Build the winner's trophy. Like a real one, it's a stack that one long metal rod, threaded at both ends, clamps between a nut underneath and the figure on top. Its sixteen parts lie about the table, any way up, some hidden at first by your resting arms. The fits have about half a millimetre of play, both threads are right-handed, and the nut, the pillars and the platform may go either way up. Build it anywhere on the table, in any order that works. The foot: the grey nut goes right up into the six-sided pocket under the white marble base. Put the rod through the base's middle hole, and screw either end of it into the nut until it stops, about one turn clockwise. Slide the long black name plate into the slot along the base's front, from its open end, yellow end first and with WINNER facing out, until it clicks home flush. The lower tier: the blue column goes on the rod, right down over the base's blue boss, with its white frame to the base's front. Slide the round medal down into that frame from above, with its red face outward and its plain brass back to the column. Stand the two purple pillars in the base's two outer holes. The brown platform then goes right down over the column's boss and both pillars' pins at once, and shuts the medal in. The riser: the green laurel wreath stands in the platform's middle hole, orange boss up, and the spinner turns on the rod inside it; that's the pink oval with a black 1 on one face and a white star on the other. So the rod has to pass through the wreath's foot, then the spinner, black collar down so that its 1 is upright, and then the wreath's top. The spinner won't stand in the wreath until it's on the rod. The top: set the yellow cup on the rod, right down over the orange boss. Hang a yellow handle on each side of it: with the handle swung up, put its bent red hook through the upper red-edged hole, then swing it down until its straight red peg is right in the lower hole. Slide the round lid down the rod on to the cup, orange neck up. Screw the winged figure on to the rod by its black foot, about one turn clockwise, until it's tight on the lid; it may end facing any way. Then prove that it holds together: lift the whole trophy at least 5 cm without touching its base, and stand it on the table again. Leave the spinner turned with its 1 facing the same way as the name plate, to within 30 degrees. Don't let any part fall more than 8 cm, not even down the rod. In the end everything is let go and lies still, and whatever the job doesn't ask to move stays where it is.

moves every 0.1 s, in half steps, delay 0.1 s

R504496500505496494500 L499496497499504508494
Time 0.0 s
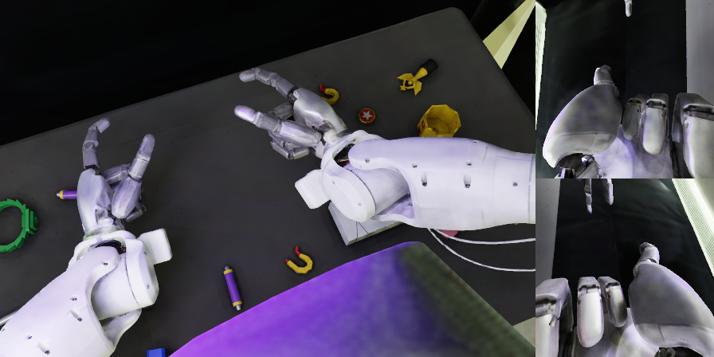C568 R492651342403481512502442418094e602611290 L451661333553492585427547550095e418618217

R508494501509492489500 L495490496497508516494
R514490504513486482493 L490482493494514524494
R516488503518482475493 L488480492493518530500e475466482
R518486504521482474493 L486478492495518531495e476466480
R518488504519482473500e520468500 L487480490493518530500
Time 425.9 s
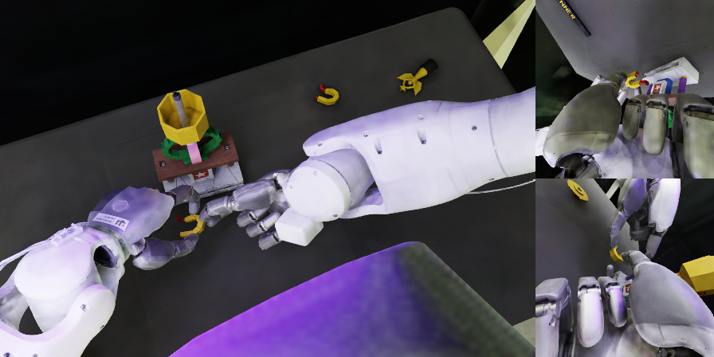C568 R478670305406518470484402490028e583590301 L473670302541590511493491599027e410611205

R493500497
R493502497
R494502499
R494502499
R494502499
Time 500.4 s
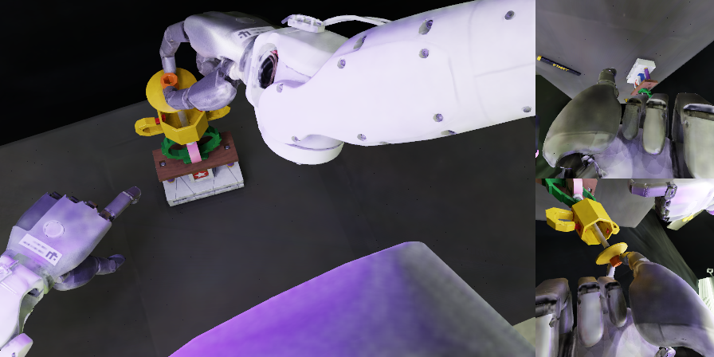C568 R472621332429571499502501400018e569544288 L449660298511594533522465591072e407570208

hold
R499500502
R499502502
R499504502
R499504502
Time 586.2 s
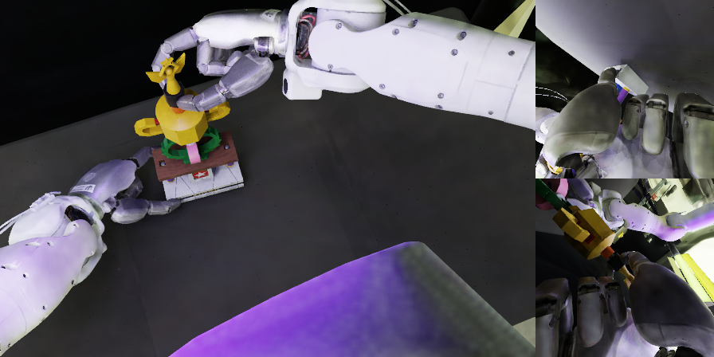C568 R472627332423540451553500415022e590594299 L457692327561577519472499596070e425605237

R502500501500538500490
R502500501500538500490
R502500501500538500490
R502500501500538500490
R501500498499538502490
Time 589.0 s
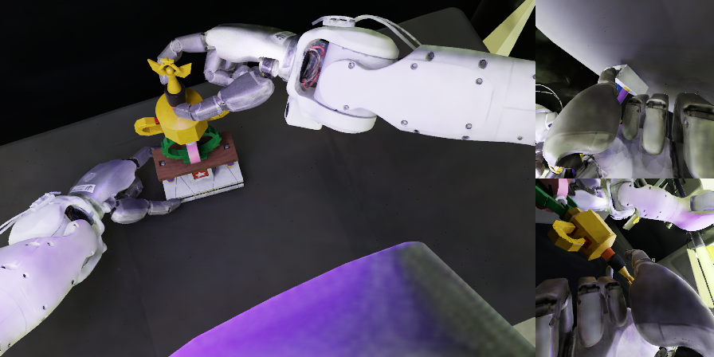C568 R473627332421540454550500413037e591594299 L457692327561577519472499596070e425605237

R500500500500462500500
R498500499500468500500
R498500499498472499500
R498500499500484500462
R496500498500496500462
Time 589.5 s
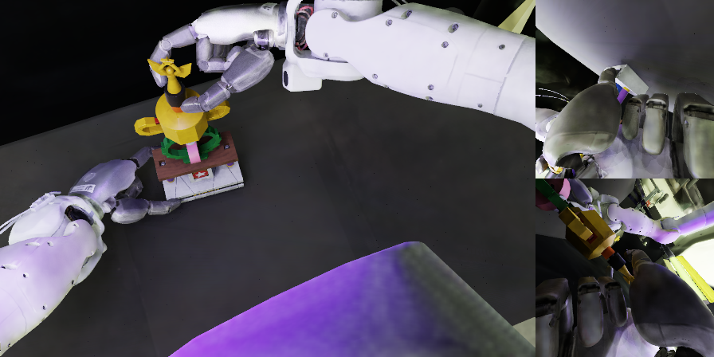C568 R473627332433540437568499427021e584594300 L457692327561577519472499596070e425605237

R500500500500500500481
R501500498500500500482
R500502500500500500482
R500502500500512500490
R501500498500524500490
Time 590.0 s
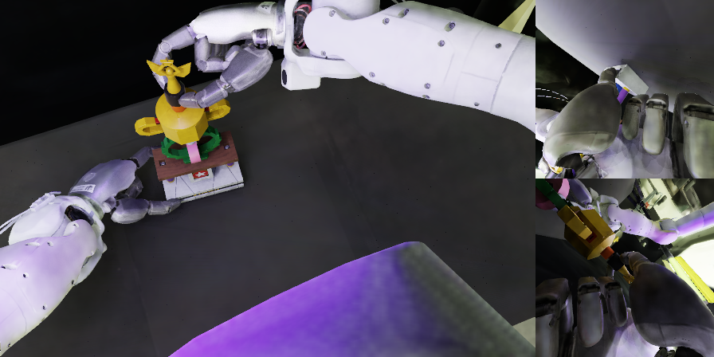C568 R472627332429540442564500423021e586594300 L457692327561577519472499596070e425605237

R502500501500532500490
R502502501500536500490
R503502499498538499490
R503500499498538499490
R502500501500538500490
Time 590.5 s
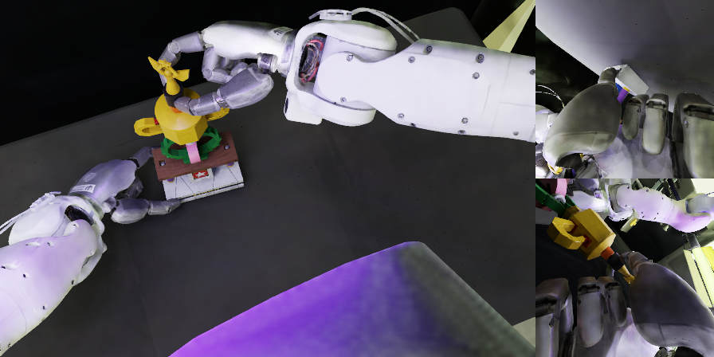C568 R472627332414541469534499406021e594594298 L457692327561577519472499596070e425605237

R501502498500536500490
R501502498499536502490
R501500498500538500490
R501500498500534500490
R499502497500528500490
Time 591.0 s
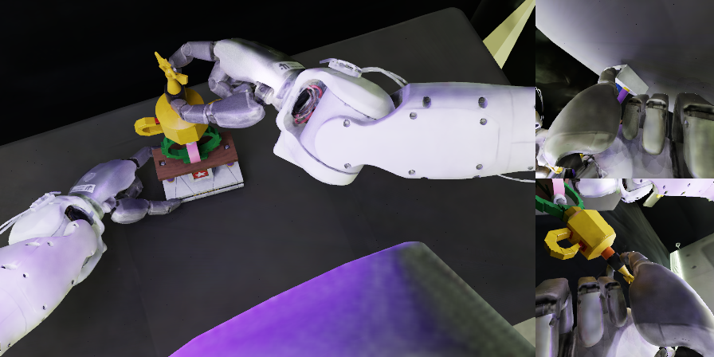C568 R472627332408540496504499400021e596594298 L457692327561577519472499596070e425605237

R499502497500514500490
hold
hold
hold
R500500500500500500521
R500500500500500500521
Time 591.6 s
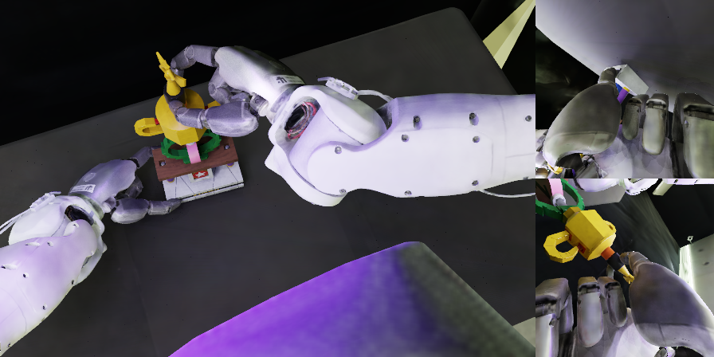C568 R472627331408540502497499400021e594594298 L457692327561577519472499596070e425605237

R500500500500500500519
hold
hold
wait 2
R500500500500488500500
R498500499500476500500
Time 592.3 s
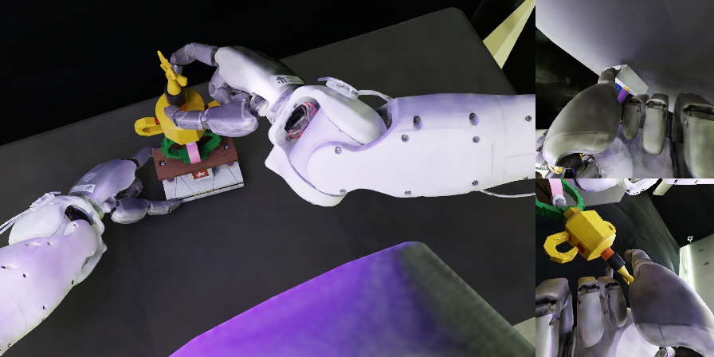C568 R472628331408540498501499400037e594594298 L457692327561577519472499596070e425605237

R501500503500470500500
R502500501500464500500
R502500501500462500500
R501500503500464500500
R501498503500464500500
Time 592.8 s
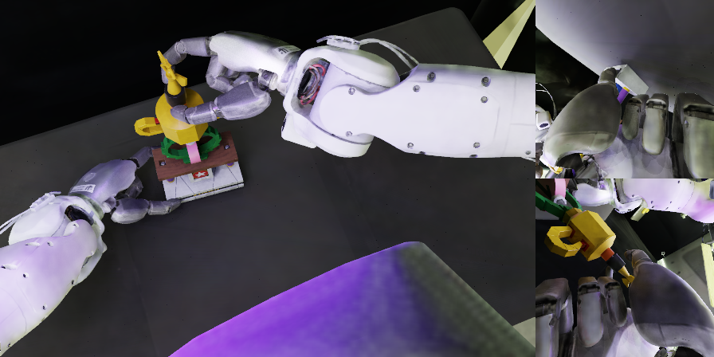C568 R472628332414540469533499406037e595594298 L457692327561577519472499596070e425605237

R499498502500462500500
R500498500500462500500
R498498499500462500500
R498500499500466500500
R498500499500472500500
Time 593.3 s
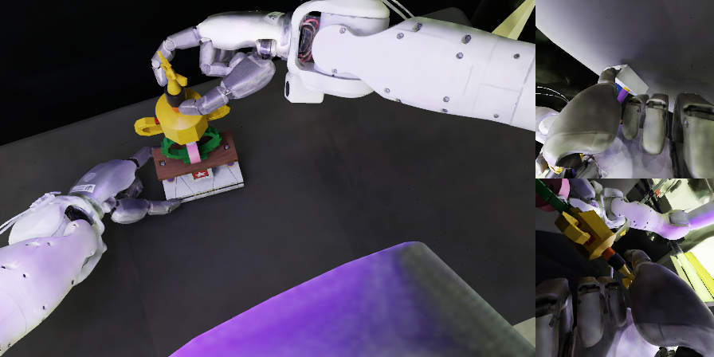C568 R473628332429540442563499423037e587594300 L457692327561577519472499596070e425605237

R498500499500486500461
R498500499500496500461
R500500500500500500481
R500500500500500500481
R500500500500500500481
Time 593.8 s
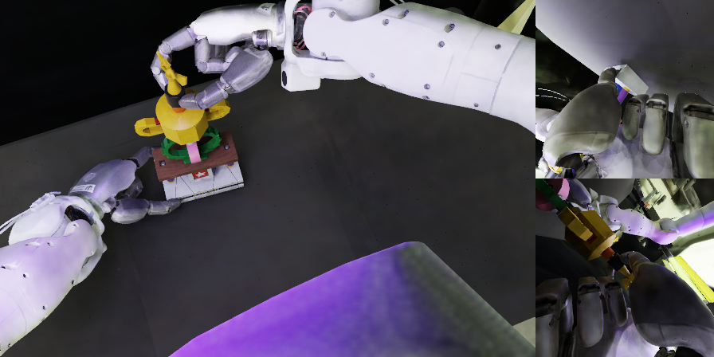C568 R472628332432540439567499426021e586594300 L457692327561577519472499596070e425605237

R500500500500512500490
R500500500500522500490
R502500501500532500490
R500500500500538500490
R502500501500538500490
R502500501500536500490
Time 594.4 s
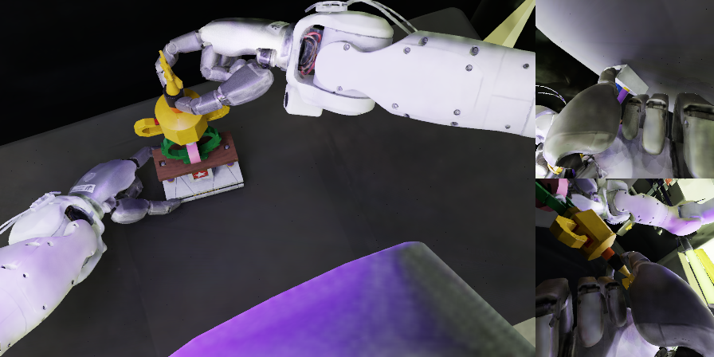C568 R472628332417540462541499409021e593594298 L457692327561577519472499596070e425605237

R502500501500538500490
R501500498500538500490
R501500498500538500490
R501500498500538500490
R501500498500532500490
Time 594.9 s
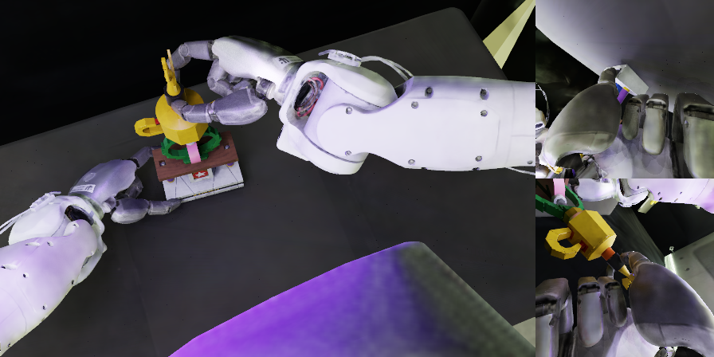C568 R472628332409540491509499400021e596594298 L457692327561577519472499596070e425605237

R498500499500526500490
R498500499500514500490
hold
hold
hold
